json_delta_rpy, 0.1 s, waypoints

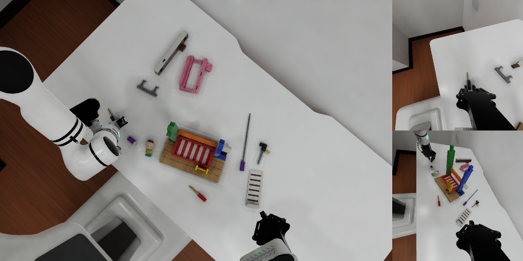R 342 -229 165, 33 37 -87, 94 -21 27, 0. L 234 262 29, 11 37 -92, 96 -28 0, 22. Camera 319 -14 843, 9 9 -99, 68 -73 0

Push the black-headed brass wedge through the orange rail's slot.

{"right": {"position": {"x": 0.3, "y": 0.5, "z": 0.0}, "rotation": {"roll": -0.2, "pitch": -0.4, "yaw": 0.6}}, "left": {"position": {"x": 0.1, "y": 2.8, "z": -6.0}, "rotation": {"roll": -0.4, "pitch": 0.2, "yaw": 0.1}, "grip": 0.34}}
